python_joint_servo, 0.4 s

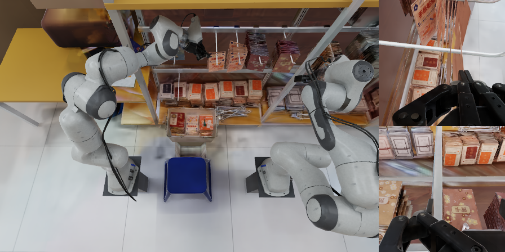R joints -5 -63 -7 -159 -2 127 -10, 352 -512 869, 51 1 -86, 1 100 1, 87. L joints -8 13 -30 -104 -42 142 -107, 534 -51 836, 8 -72 -69, -99 -11 0, 3. Camera -244 23 1705, 39 2 -92, 1 -100 -2
right.servo_j([-0.092, -1.108, -0.119, -2.782, -0.035, 2.215, -0.166])
right.gripper.move(0.087)
left.servo_j([-0.142, 0.224, -0.532, -1.816, -0.735, 2.471, -1.859])
left.gripper.move(0.003)

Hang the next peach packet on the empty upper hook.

right.gripper.move(0.088)
left.servo_j([-0.147, 0.221, -0.524, -1.815, -0.731, 2.468, -1.870])
left.gripper.move(0.000)
